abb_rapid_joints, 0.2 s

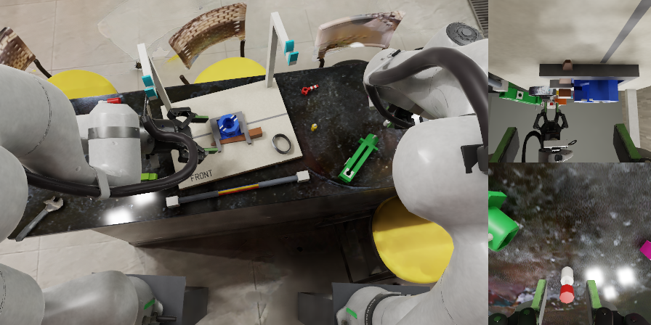R joints 32 23 -38 -132 27 147 -118, 517 -378 50, 0 0 -100, 100 5 0, 37. L joints 21 11 -25 -150 -97 131 -23, 431 113 89, 25 -81 -53, 95 32 -4, 85. Camera 75 5 917, 32 2 -95, 4 -100 -1
T_ROB_R: MoveAbsJ [32.3,22.8,-38.2,-132.0,26.7,147.4,-117.6], vmax, fine, tool0;
T_ROB_R: g_MoveTo 37.3;
T_ROB_L: MoveAbsJ [20.6,11.3,-24.5,-150.0,-96.6,131.2,-23.2], vmax, fine, tool0;
T_ROB_L: g_MoveTo 84.9;

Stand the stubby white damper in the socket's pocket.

T_ROB_R: g_MoveTo 33.2;
T_ROB_L: g_MoveTo 85.0;
